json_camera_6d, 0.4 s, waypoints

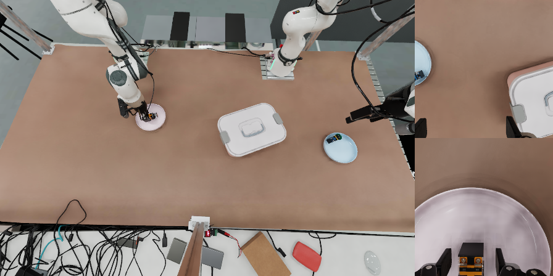R -369 -135 996, -1 33 94, -33 -89 31, 54. L 542 -63 577, -5 25 97, -100 5 -7, 89. Camera 933, 0 -33 -95
{"right": {"position": [-0.369, -0.135, 0.996], "rotation": [-0.944, 0.310, -0.113, -0.330, -0.892, 0.308], "gripper": 0.054}, "left": {"position": [0.542, -0.063, 0.577], "rotation": [0.067, 0.967, -0.245, -0.996, 0.051, -0.069], "gripper": 0.089}}

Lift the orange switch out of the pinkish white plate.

{"right": {"position": [-0.369, -0.134, 0.998], "rotation": [-0.944, 0.310, -0.114, -0.330, -0.894, 0.303], "gripper": 0.054}, "left": {"position": [0.542, -0.063, 0.577], "rotation": [0.067, 0.967, -0.245, -0.996, 0.051, -0.069], "gripper": 0.089}}
